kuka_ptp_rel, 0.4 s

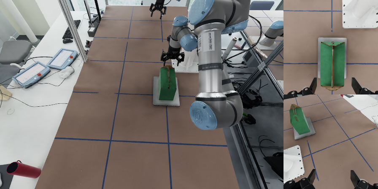R joints 32 -93 146 -69 107 14, 301 -229 330, 23 48 -85, 90 -45 -1, 88. L joints -23 -82 -158 -75 -106 17, 206 347 300, 1 0 -100, -100 2 -1, 88. Camera 378 1109 1013, 2 -58 -82, -100 -4 -1

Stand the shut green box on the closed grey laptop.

L: PTP_REL {A1 -0.30, A2 -0.59, A3 -0.48, A4 1.13, A5 -0.21, A6 0.22}
